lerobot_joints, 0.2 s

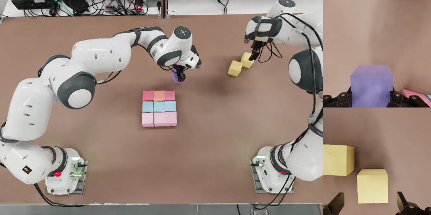R joints 36 26 -35 -117 23 137 -85, 596 -502 95, 0 0 -100, 95 -31 0, 86. L joints -39 50 -19 -74 19 124 13, 461 -67 86, 3 -1 -100, -96 -26 -3, 54. Camera -93 18 1039, 35 1 -94, -1 -100 -1
{"right_j1.pos": 35.5, "right_j2.pos": 26.0, "right_j3.pos": -34.6, "right_j4.pos": -116.9, "right_j5.pos": 22.8, "right_j6.pos": 137.3, "right_j7.pos": -84.7, "right_grip.pos": 100, "left_j1.pos": -39.3, "left_j2.pos": 49.6, "left_j3.pos": -19.4, "left_j4.pos": -74.4, "left_j5.pos": 18.6, "left_j6.pos": 123.6, "left_j7.pos": 12.7, "left_grip.pos": 63}

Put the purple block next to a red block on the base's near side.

{"right_j1.pos": 35.5, "right_j2.pos": 26.0, "right_j3.pos": -34.6, "right_j4.pos": -116.9, "right_j5.pos": 22.8, "right_j6.pos": 137.3, "right_j7.pos": -84.7, "right_grip.pos": 100, "left_j1.pos": -36.4, "left_j2.pos": 36.4, "left_j3.pos": -23.5, "left_j4.pos": -88.9, "left_j5.pos": 16.3, "left_j6.pos": 122.8, "left_j7.pos": 13.6, "left_grip.pos": 16}
